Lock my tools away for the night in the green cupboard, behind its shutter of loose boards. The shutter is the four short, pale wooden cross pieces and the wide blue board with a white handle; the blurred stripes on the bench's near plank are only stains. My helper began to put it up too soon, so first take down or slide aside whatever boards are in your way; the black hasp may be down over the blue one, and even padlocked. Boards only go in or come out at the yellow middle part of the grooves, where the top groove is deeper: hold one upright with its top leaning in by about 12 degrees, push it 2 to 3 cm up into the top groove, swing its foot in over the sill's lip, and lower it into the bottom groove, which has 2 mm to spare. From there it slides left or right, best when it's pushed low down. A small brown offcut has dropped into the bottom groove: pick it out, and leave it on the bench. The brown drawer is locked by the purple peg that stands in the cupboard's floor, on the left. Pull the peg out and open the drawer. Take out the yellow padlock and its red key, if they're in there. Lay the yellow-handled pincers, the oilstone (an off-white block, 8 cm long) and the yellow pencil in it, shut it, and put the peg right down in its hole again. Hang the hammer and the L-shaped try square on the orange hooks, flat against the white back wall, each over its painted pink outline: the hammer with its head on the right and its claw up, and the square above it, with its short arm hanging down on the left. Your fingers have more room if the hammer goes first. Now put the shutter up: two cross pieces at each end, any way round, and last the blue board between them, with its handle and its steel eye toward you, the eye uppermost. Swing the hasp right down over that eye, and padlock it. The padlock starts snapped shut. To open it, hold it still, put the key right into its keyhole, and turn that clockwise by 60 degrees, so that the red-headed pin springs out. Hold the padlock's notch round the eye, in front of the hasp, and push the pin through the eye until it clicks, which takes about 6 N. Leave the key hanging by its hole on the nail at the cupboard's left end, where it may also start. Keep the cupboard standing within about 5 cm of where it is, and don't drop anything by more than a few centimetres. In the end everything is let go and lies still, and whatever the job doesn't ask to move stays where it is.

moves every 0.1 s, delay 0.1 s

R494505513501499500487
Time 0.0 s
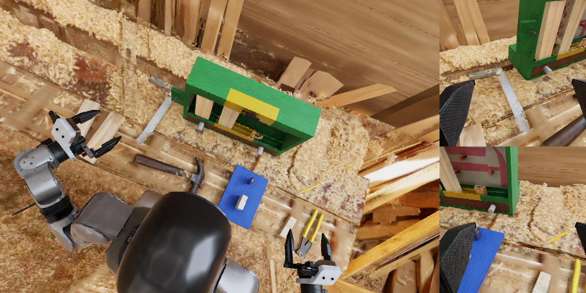C574 R580658237511525596599501488084e535665184 L458661299574526562566493425082e443670237

R488510525502498500487
R482514535503496499492
R487510525501497499500 Le492493491
R486510525501497499500 Le491491490
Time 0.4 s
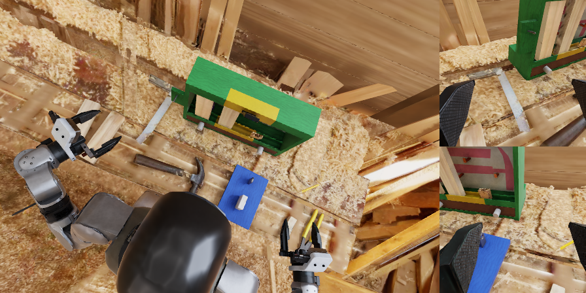C574 R576662246509522597599503490072e533668187 L458661299573526562566493425082e442669236

R484511529501497499500
R480513536503496499500 L501498501
R486508525502496498500
R485508525502496498500 Le493493493
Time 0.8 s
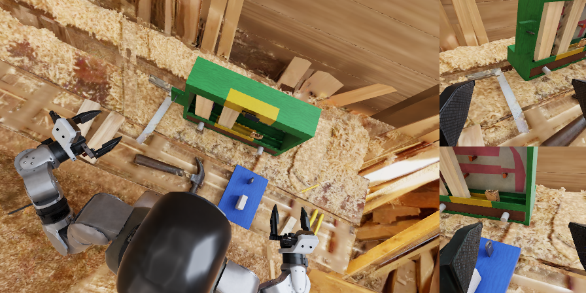C574 R572666255507520598600503493072e530671191 L458660299574526562565493425082e441668234

R483510529502496499500 Le492492492
R479513536502496500500
R477514537502496500500
R476514537502496499500
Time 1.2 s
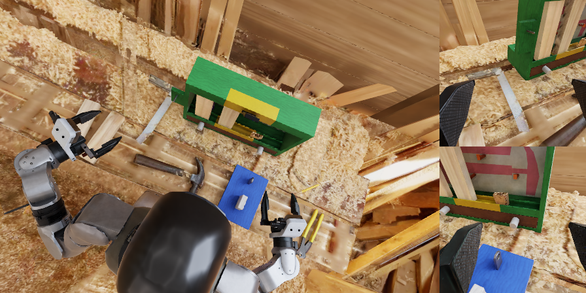C574 R567670263504519598600503495072e528672195 L458661299574526562565493425082e439666233

R475513538502496499500
R473512538502496499500
R472512537502496500500
R471511537502496500500 Le495495495
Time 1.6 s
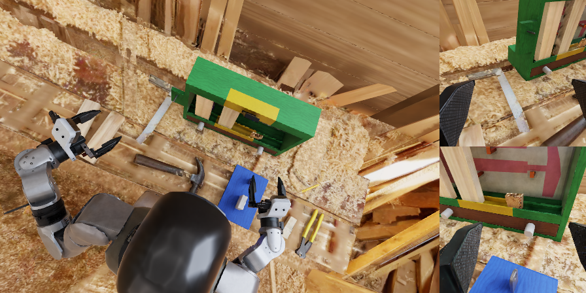C574 R559676276502518598600504497072e524674201 L458661299574526562566493425082e439666233

R479506526502496499500 Le495494495
R477504525502496499500
R483500517502497500500e502501503 Le499499500
R478502524502497500500
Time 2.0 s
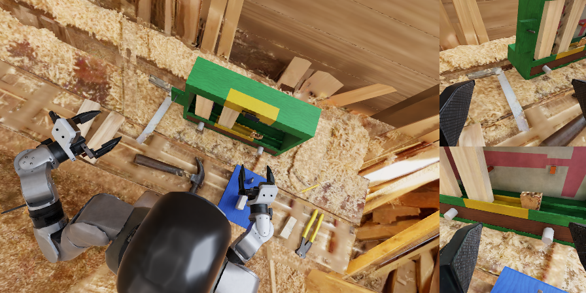C574 R554680283500518598600504499072e523675205 L458661299574526562565493425082e438665232

R482499518503497500500e503501503 Le499499499
R486497513503497500500e504501501 Le499499499
R482498517503497500500
R483497517503497501500
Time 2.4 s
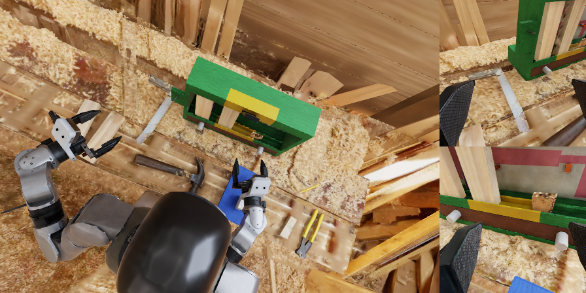C574 R550682287499519598600503500072e523675205 L458661299574526562566493425082e438665232

R485497513502497501500e501501504 Le499499499
R481498517
R482497515502498501500e501501505 Le499499499
R486497512e504501502 Le500500500
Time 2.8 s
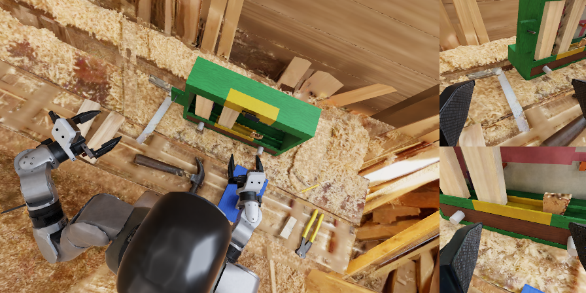C574 R546684292499519598600505500072e524675206 L458661299574526562566493425082e438664231

R480497516502497500500
R482497515502497501500e502501506 Le500500500
R476499520502497501500
R480497516502498500500
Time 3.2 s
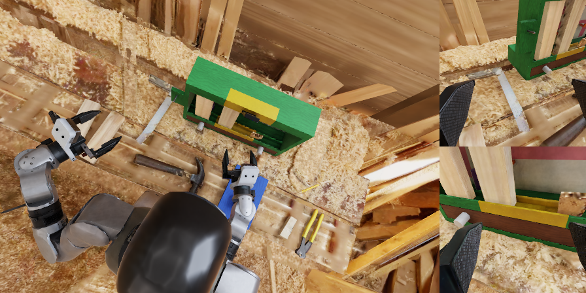C574 R543686295498520598600505501072e525675208 L458661299574526562566493425082e438664231

R484496513502498500500e501501506 Le499499500
R489493508503498500500e506501501 Le499499500
R484494512503497500500
R479496516503497501500
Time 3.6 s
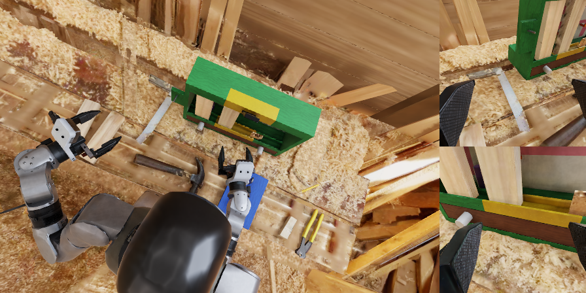C574 R541687297499521598600505500072e525676209 L458661299574526562566493425082e438664231

R482495514503497501500e500501509 Le499499500
R483495513502497500500
R487493509502497500500e504501505 Le500500500
R485494511502498500500
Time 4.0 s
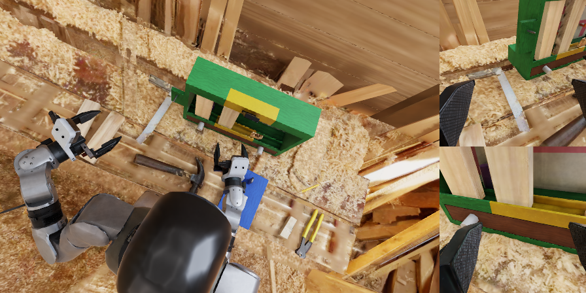C574 R538688300498521598600505501072e526676211 L458661299574526562566493425082e437664231

R484495511502497501500
R486494510503498501500e502500506 Le500500500
R487493509503497500500
R487492509503497500500
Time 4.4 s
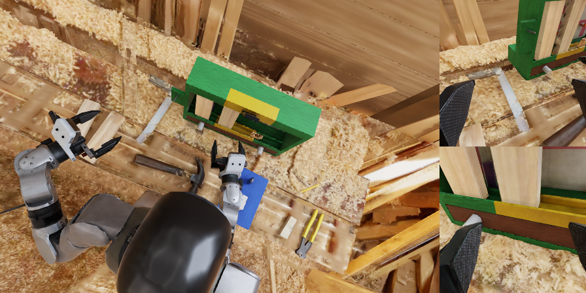C574 R535690302498522598600506501072e526676212 L458661299574526562566493425082e437664231

R487492509503498500500
R489492507503498500500e501500504 Le499499500
R488491507503498500500
R488491508503497500500
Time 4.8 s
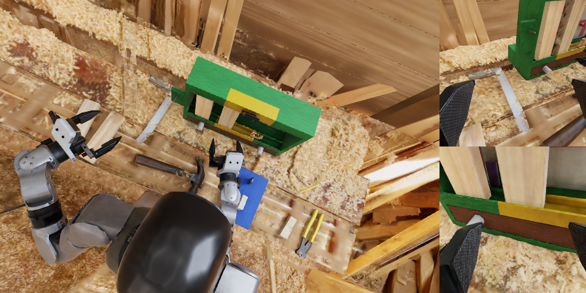C574 R534690303498522598600505501072e527676213 L458661299574526562566493425082e437664231

R488492509503497501500
R488492508503497501500
R490491506503498501500
R492490505503498500500
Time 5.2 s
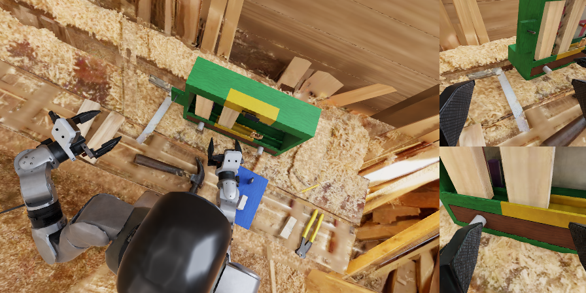C574 R533691304497522597600506501072e527676214 L458661299574526562566493425082e437664231

R492489505503498500500
R492490505503498500500
R492490505504498500500
R492489505504498500500
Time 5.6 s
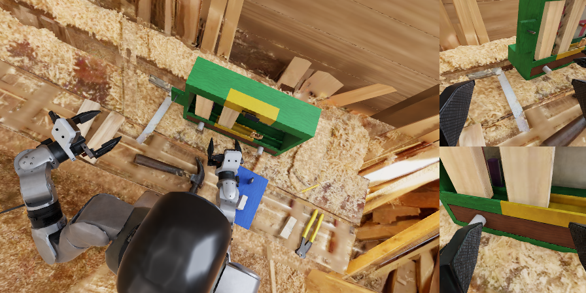C574 R533691304497522597600506501072e527676214 L458661299574526562566493425082e437664231

R493491504503498500500
R496495503
R498497502
hold
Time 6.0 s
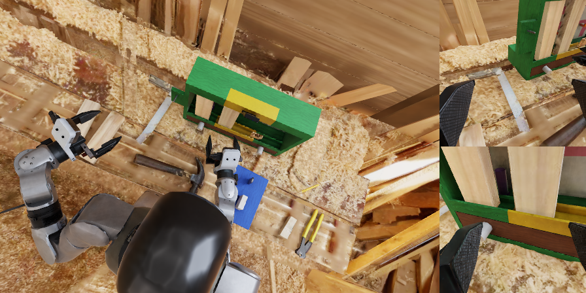C574 R531688306496520598600506503072e527676214 L458661299574526562566493425082e437664231

hold
hold
Re503500499 L500500500500500500478e500500500
R502500506 L505505497499504503478
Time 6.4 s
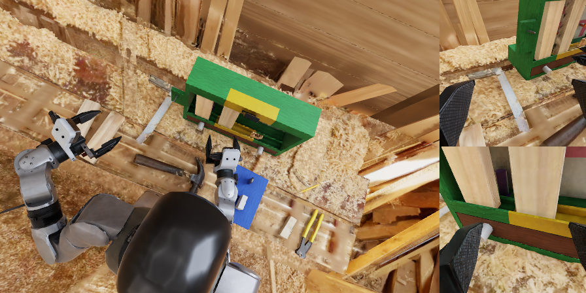C574 R531688306496520598600506503072e527676215 L458661299574526562566493425074e437664231

R504500512 L510510495499507505487
R507503516 L513514493498510508500
R509506515 L514515493498510508500
R509506515 L514515492498511509500
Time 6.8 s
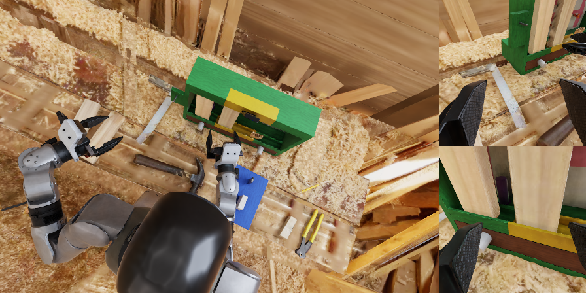C574 R532687311495519598600505505072e529676219 L461664297577532555559495419061e437663231

R509505516 L514515492499511508500
R507504510 L514515492499511509500
R506503504 L515516492499511508500e493493501
R497502501500495502500 L515516492498511509500e492492502
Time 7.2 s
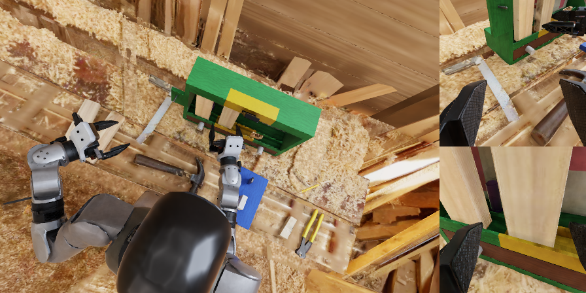C574 R534688315495520598600506504072e531675224 L466669295580541544548499412061e435662232

R490501502501489503500 L515515492499511508500
R485500503501485503500 L514515494499510508500
R484500503501484503500 L514515493499510508500
R483501502501483504500 L515514493499510508500
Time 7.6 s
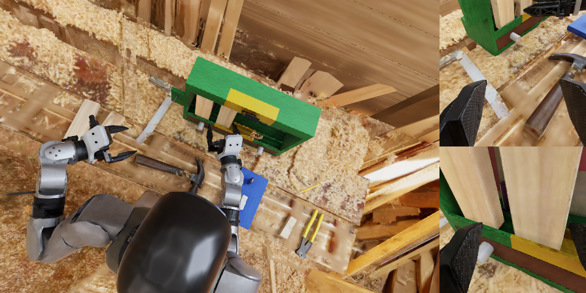C574 R530688315482518597598508517072e533675225 L470674292581548534538500408061e433660233

R483501502501483504500 L515514494499510508500
R490502501501489503500 L515513494500511508500
R497502500500496502500 L514514494500511508500
L514514494500511508500
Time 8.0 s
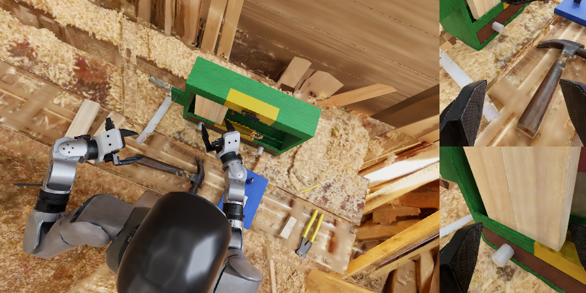C574 R524688316465516592594511533072e536674228 L475679290579557521525501403061e431659236

R502501500 L515514494499510508500e494496513
R503499485498502500500 L514513494499509507500e495496513
R503497470496504500500 L512512494499508506500
R503493467497504500500 L510510496500507505500
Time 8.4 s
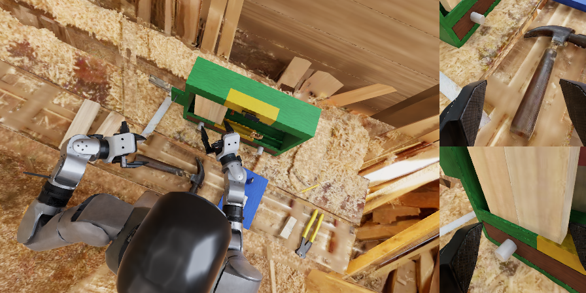C574 R525689313466518592594513532072e535674225 L478683287576563512514501401061e430658240

R515491479498510497500 L511510496500508506500
R528495488499516495500 L512512495500509507500
R537499491498520494500 L514514494499510508500
R541500492498522494500 L514515493499510508500
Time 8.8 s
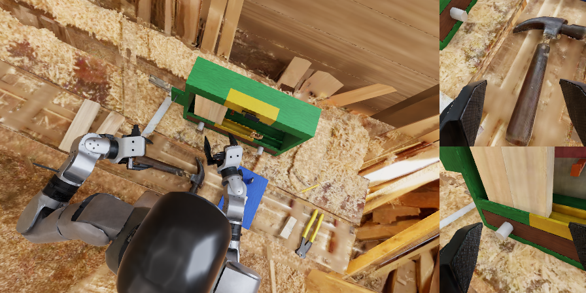C574 R530687305481521596598511517072e533676216 L482687285572570502502500400061e429658245

R542500492497522494483 L514514493499510508500
R542501491497522493483 L513514493499510508500
R542502490497522493490 L513514494499510508500
R539502490497522494500 L512514494500509508500
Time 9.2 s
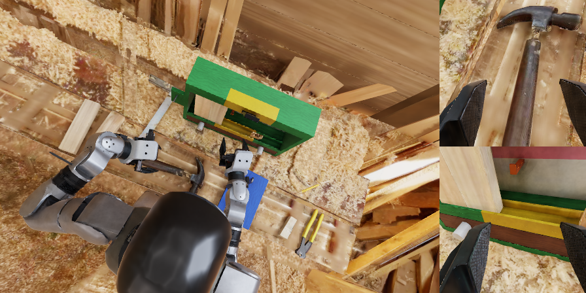C574 R543687303506524597600504493057e530676213 L487692283565576492490498401061e430658251

R529502493498516496500 L508511496500506506500
R524502493498513496500 L507509497500505505500
R522503493498512496500 L507507499500505504500
R521502494498511496500 L507507500501505504500
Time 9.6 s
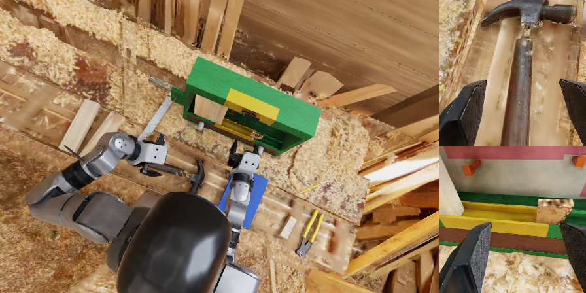C574 R552687301523525594597499476057e529676213 L490695281559579486482495402061e431659256

R519502494498510497500 L505506500501504504500
R515503495498507497500 L504504500501503503500
R509502497498505498500 L504503501501503503500
R506501498499503499500 L505503501501503502500
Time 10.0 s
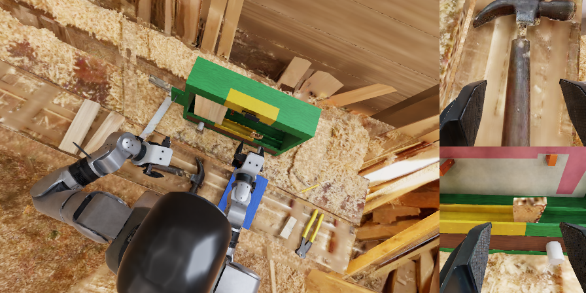C574 R556687300531526591595497468057e528676214 L491697280555581483479494403061e433660259

R504502498 L505504502501503502500
R503501499 L505504501501503503500
R502500499 L505503502501503503500
R502501499 L505503501501504503500
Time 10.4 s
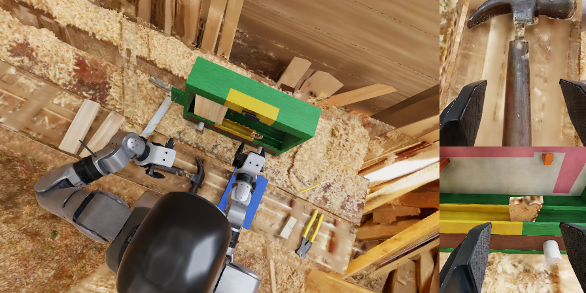C574 R556688300532526591594497467057e528676214 L493699279552583480475492403061e434660261

R502501499 L504502502502503502500
L503501503
L502499503
L502498504
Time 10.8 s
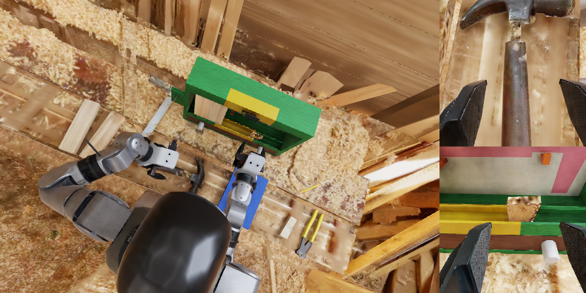C574 R557688300533526591594496467057e528676214 L493700279550584478473491404061e435660263

L502497505
L503497505
L502497504
L501498502
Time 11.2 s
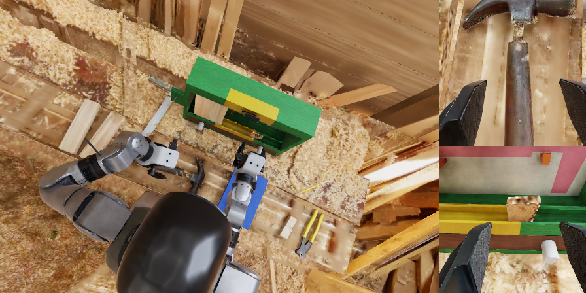C574 R557688300533526591594496467057e528676214 L493700280550584480473493404061e435660263

hold
hold
hold
R503502508500499499500 L505508499
R506505516500499497500 L510516498500500501500
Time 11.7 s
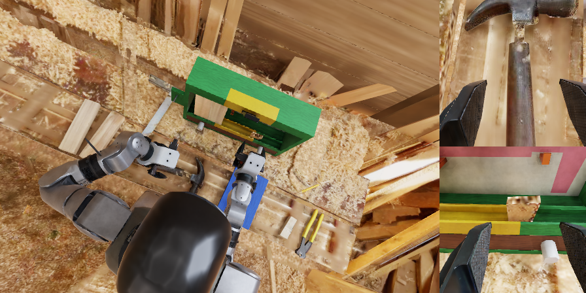C574 R557688300533526591594496467057e529676215 L494700280550584480473493404061e436661263

R509507522499499497500 L513523496500500502500
R510508522499499496500 L513525494500500503500
R509507517 L509521494
R507506513 L507517495
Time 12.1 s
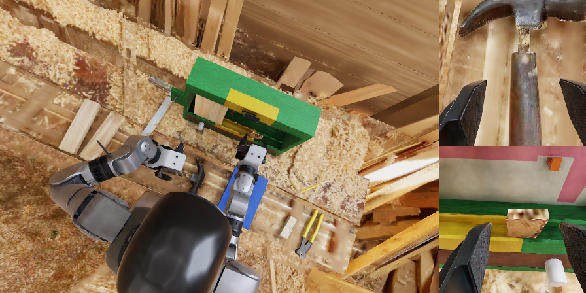C574 R559690308532525591595493468057e531676221 L499707278549585480473494404061e439664263

R505503507 L503510497
R503500504 L502505498
R502498501501500500460 L501501498500501500460
R502496502501500500460 L501501498500501500460
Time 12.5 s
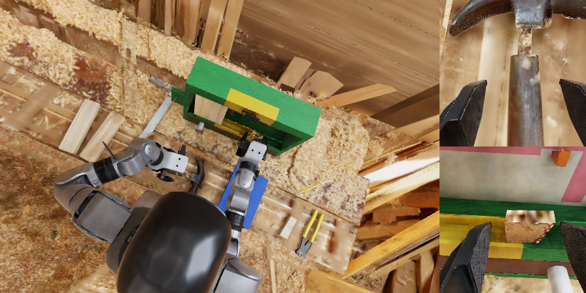C574 R560692309533526591594492468044e532675223 L499709278548585481473493404048e440665263

R501496502501500500460 L501501498500500500460
R501498501500500500468 L501501499500500500471
R500499501500500500468 L501500498500501500475
R500498501500500500468 L501500498499501500475
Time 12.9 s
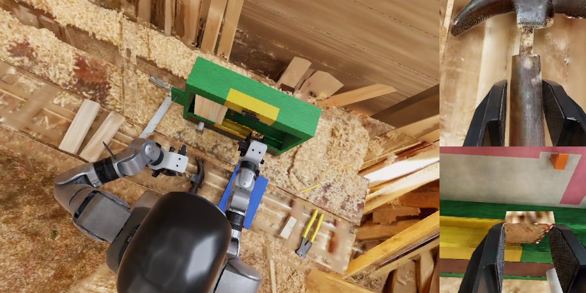C574 R561691310533526591594492468033e533675223 L499709278548586481473494404026e440665263

R500498501 L501500498499500500475
hold
hold
R500494499
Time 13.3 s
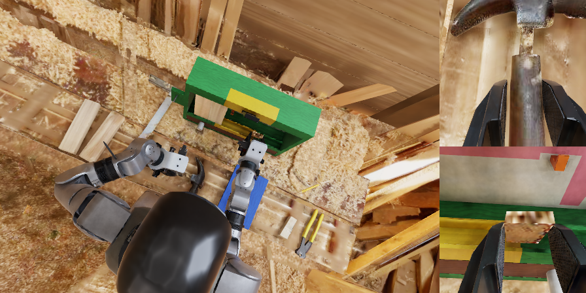C574 R561691310533526591594492468033e533675223 L499709278548586481473494404026e441665264

R500488499
R499485498 L500494500
R499486497 L500487501
R495491490 L501482502
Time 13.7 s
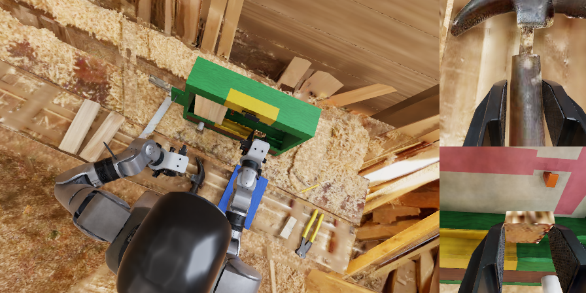C574 R561686310534525591594492467033e532675222 L499708277547586480474492404026e441665264

R493497485 L502480505
R492500483 L504481507503501498490
R494499490 L502487506503501498490
R495499492 L503489505
